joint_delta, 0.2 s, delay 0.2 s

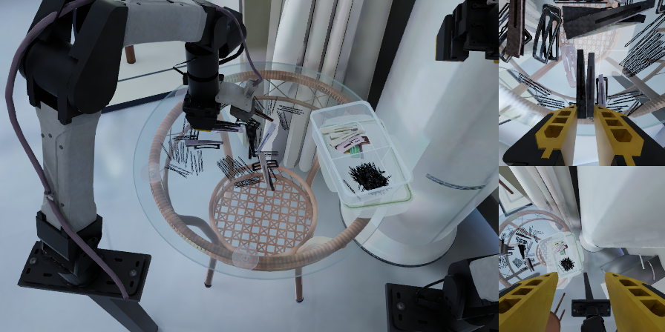R joints 16 78 99 -85 9 13, 275 -255 309, 46 -2 -89, 2 -100 3, 60. L joints -26 116 84 -63 0 62, 321 155 44, -6 4 -100, -100 -4 6, 19. Camera -199 1 695, 54 7 -84, 12 -99 0

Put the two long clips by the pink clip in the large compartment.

R500500500500500500499 L483484549471501482497
